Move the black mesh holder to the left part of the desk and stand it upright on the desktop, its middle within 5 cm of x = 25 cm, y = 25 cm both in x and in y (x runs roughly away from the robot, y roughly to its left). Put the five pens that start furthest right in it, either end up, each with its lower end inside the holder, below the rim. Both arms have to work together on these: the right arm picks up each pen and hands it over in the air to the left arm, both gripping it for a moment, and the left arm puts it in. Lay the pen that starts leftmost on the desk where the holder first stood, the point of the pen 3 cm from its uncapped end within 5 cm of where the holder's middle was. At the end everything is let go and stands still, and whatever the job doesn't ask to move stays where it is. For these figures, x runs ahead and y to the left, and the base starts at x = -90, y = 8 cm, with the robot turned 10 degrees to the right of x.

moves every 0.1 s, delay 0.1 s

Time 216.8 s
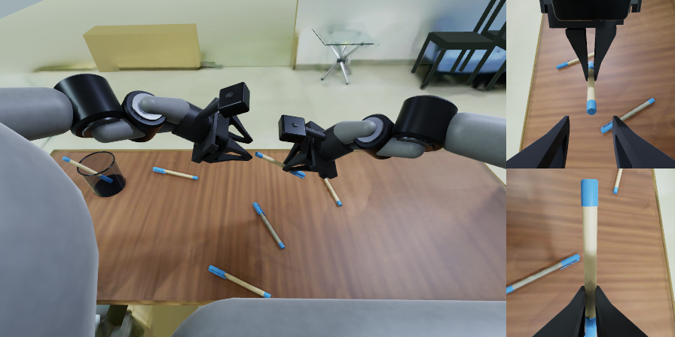C545 R515594349436574520501474597008e611539281 L498578345577562515499526403036e414516267

hold
L502502500
L504504501
L508508502
L512512503
L514515502
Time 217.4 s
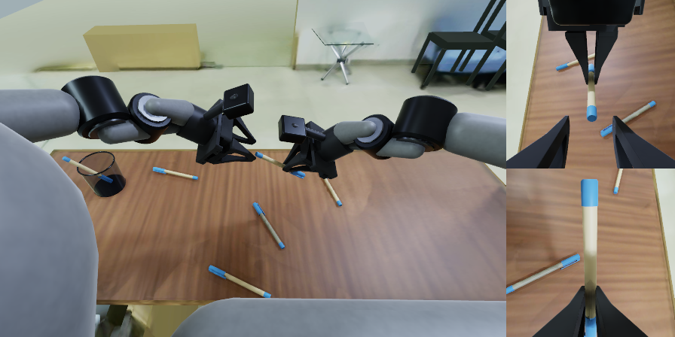C545 R515594349436574520501474597008e611539281 L501580345578561515499526403036e414518269

L514515503
L511510503
L508507502
L503504502
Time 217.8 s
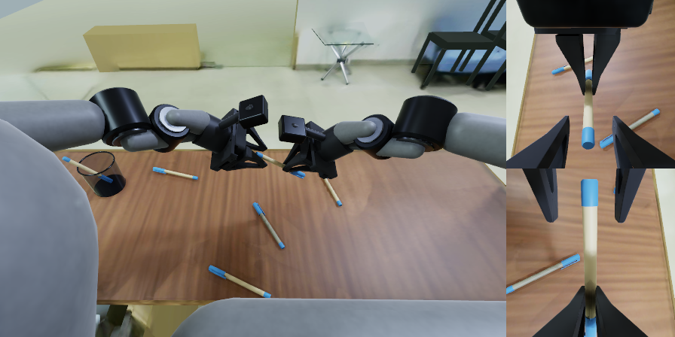C545 R515594349436574520501474597008e611539281 L506584345578561515498525403036e414521273

L500503502
L499502502500500501464
L499501501500500501464
L499501501501500501478
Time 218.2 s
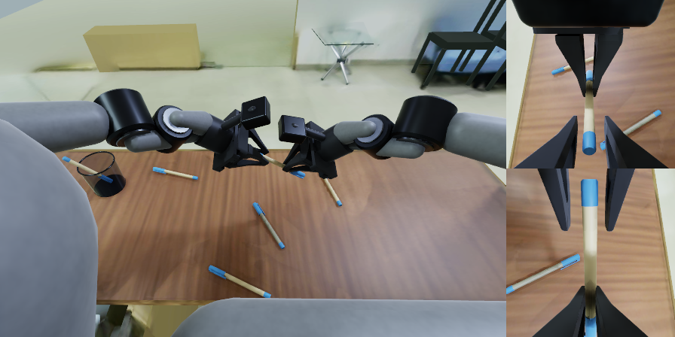C545 R515594349436574520501474597008e611539281 L506584346577561515499525403008e415522274

L500500500501500500493
L500500500501501500493
L500500500500500500493
hold
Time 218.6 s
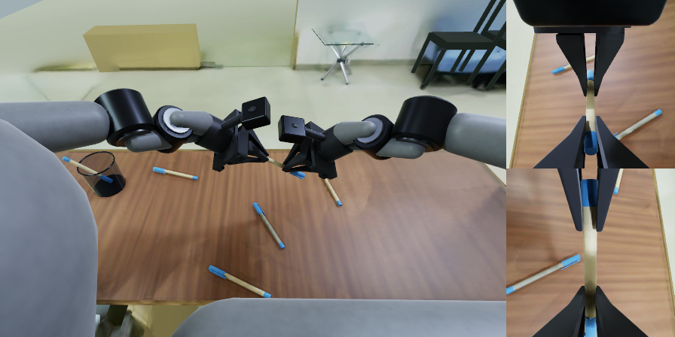C545 R515594349436574520501474597008e611539281 L506584346577562515498526403008e415522274

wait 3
R501500500500500500529
R501500500500500500529
R500500500500499500523
R500500500499500500506
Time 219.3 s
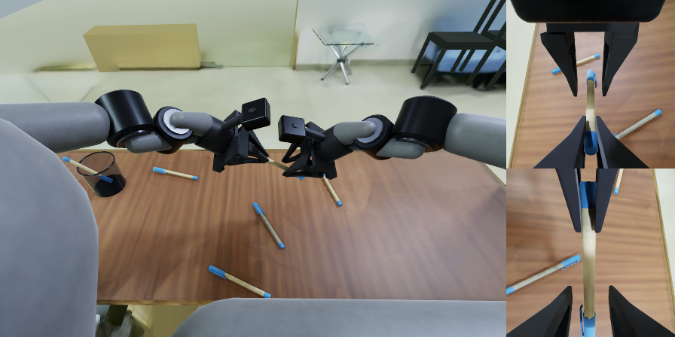C545 R515594348435574520500474597034e611539281 L506585346577561515499525403008e415522274

hold
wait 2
R509494500500499500500 L491493499
R517487499 L483488497500500501493
R526490503504489495500 L463482498500499505493
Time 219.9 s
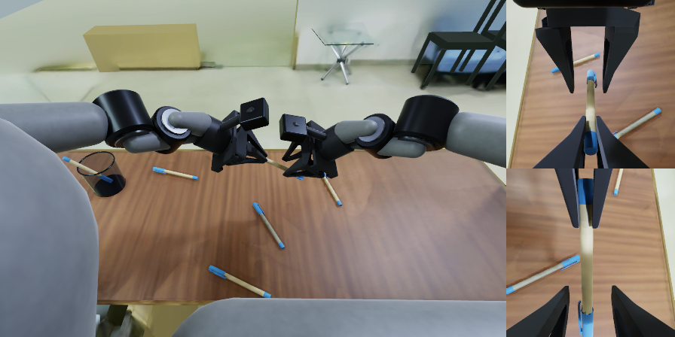C545 R519592349435574519497474596035e612537280 L500584345576563515499525403008e414518269

R527496505506478490500 L450477500501498507493
R527505511508474487500 L440478505501497509493
R524509513508474488500 L436484508501497510493
R518512512508472488500 L433490511500496511493
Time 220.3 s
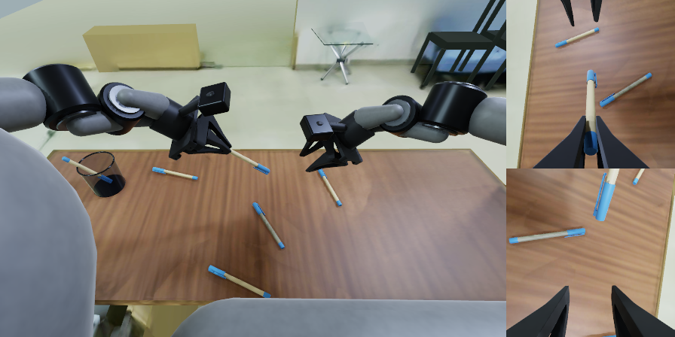C545 R530594353444583505459468585035e612536281 L478577347567572517498525403008e413511260

R515513512508472488500 L433493511501497511493
R514514512507472488500 L434493510501497511493
R514515512507472488500 L434494510500497511493
R514515513507472489500 L434494510500497510493
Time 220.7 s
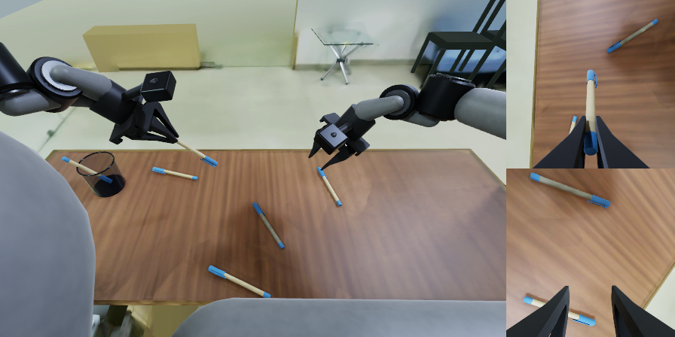C545 R537600358459591495425470559035e607541288 L451575352555581521499525403008e413508256

R513515512507472489500 L435494510500498510493
R514516513508472488500 L435497509500497511493
R513515512508472488500 L436497509500497511493
R513514513508472488500 L437496509500498510493
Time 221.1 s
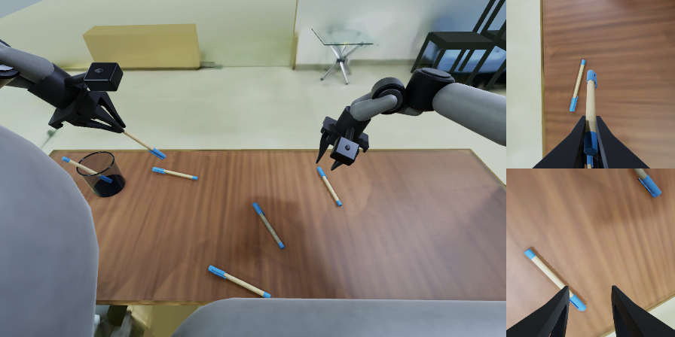C545 R544607362478597492404480522035e599546296 L424573356541588524499526404008e413509258

R514512515508472488500 L437496509499498510493
R513512515508473488500e472496522 L441498509499498509493
R512512514507474489500e473496519 L444498509499498509493
R507507511505480492500 L458500507499499506493
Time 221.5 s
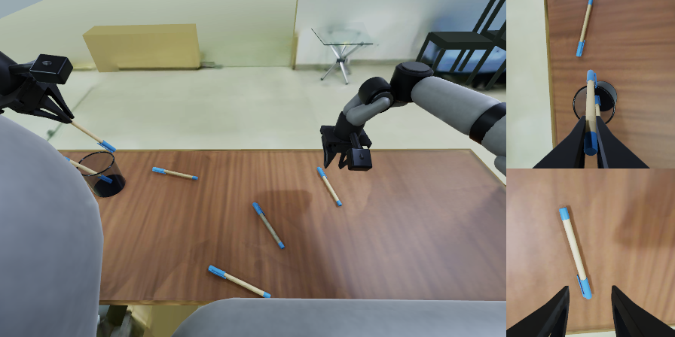C545 R550612367496600497401495488035e591548302 L402571360529593525499526403008e412511262

R504505509504486495500 L471501505499500504493
R502504504502492498500 L488502502
R501504500 L498501501
R500502498
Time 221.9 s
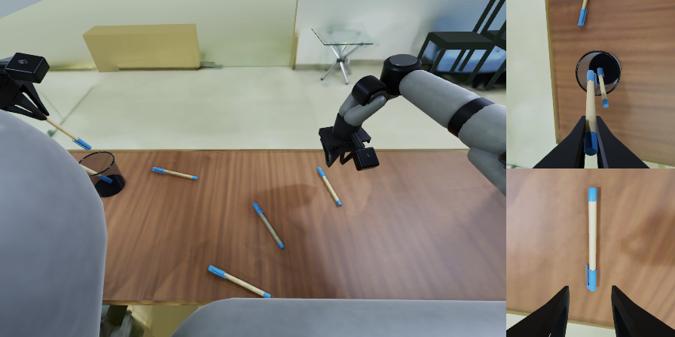C545 R551614370500600500403500476035e586549306 L394571361525594525499526403008e412514266

hold
hold
hold
hold
hold
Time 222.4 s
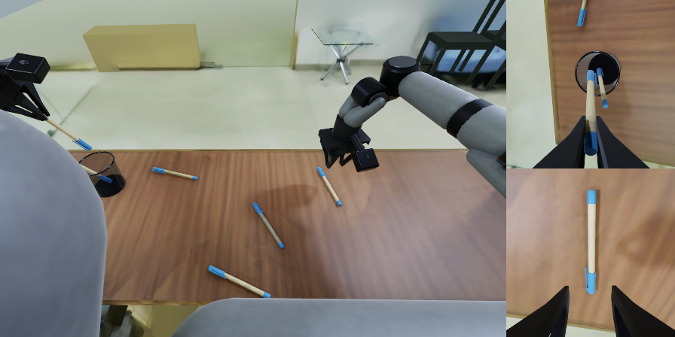C545 R551614370500600500403500476035e586550306 L394571361525594524499525403008e412514266

hold
R499508501 L501508500
R499516503 L501517499
R495530502 L502534499
R494540501 L504547498
R494538498e487523500 L505554497
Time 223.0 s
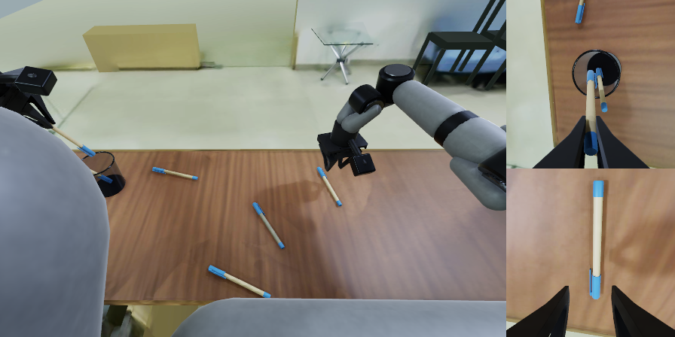C545 R552625372501600501403501476035e582557306 L394584361525594525499526403008e412518268

R493529497 L506554498
R496516500 L504542499
R497507501 L503531499
R497504500 L500519499
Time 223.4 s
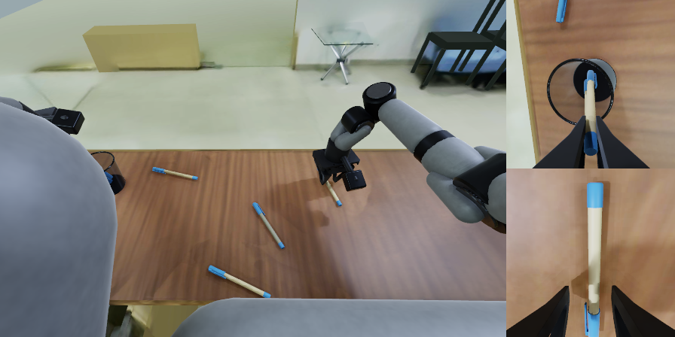C545 R551632372501600500403501476035e579562306 L397600361526594524498525403008e411523270

R498504500 L499513499
R498503500e503492501 L499507499
R498502499e504489501 L499503499
R499501500501501500465 L500501500501499500519
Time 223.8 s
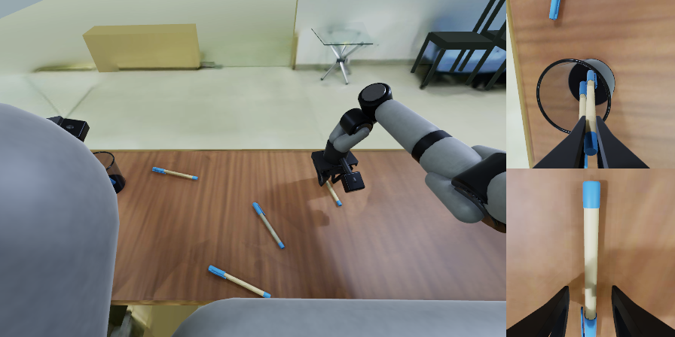C545 R550633371499600499403499475029e579561306 L397602361526594524498525403009e411524271

R502500502501501499464 L499500500501499500519
R501500500500501500478 L499501499500499500516
R500500500500500500493
R500500500500500500493
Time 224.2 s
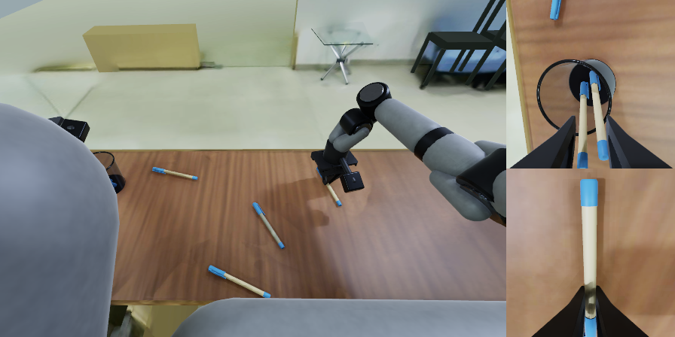C545 R550633371500600500403500475008e580560306 L397602361526594524498525403026e411524271

R499500500500500500493
hold
R500490500500501500493 L499488500
R500479500 L500478500
R499467500497512505493 L511460499501501496511
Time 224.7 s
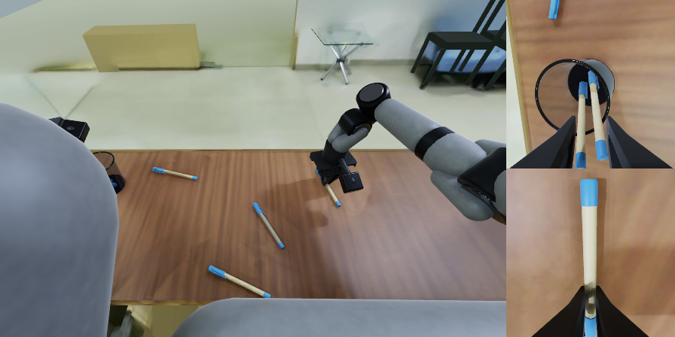C545 R547629370497600497403496477008e582554306 L398598361527593524499525403028e411521268

R501460503496523508493e516450500 L523449498501502493511
R501461500494527509493e519453494 L541457494500503492506
R497463498494528510493 L554469492500503491500
R491466495494528510493 L562483490500503490500
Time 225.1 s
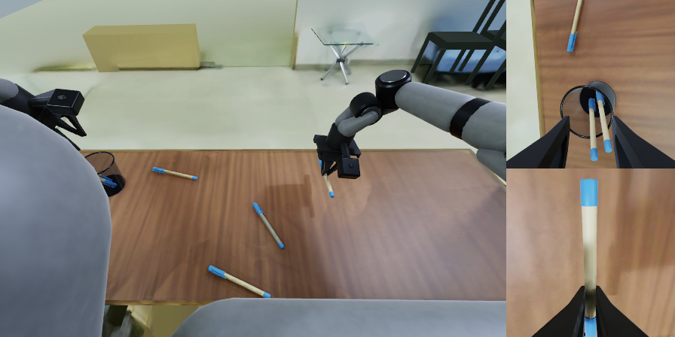C545 R544616368480598492403481516008e589541303 L415584358539589523498525403036e412514263

R488472490493527510493 L563490491500503489500
R485475488493528511493 L564492491501503489500
R484476487493528511493 L562492491501502490500
R482479485493527511493 L563493491500502490500
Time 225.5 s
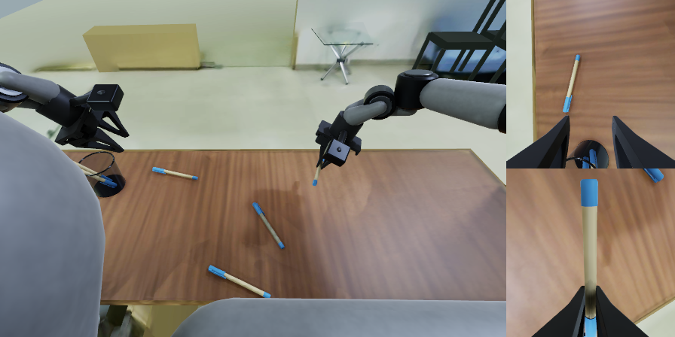C545 R538608363465593492417473549008e597534297 L438582354551583521498525403036e413511259

R480480486493528511493 L564492492500503490500
R479482485493528512493 L565492492501503489500
R478483485494528512493e516491480 L565493491501503489500
R478484485493528511493e514493482 L567494490500504489500
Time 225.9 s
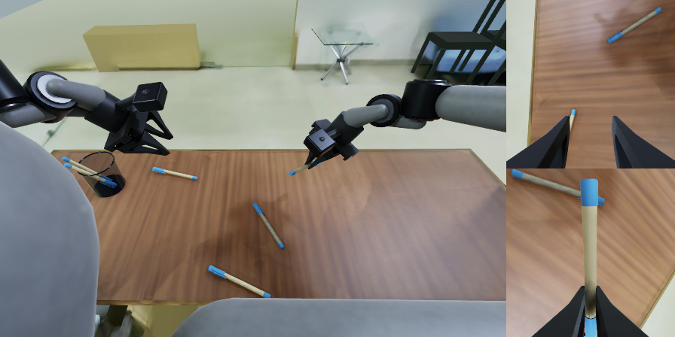C545 R528601358448586501448468579008e604528289 L463580350563575519499526403036e413511259

R477486483492527512493 L566494491500504489500
R479488484493526512493 L565493491500503490500
R479488484493526511493 L563494491500503490500
R483489488495520508493 L549494493500503492500
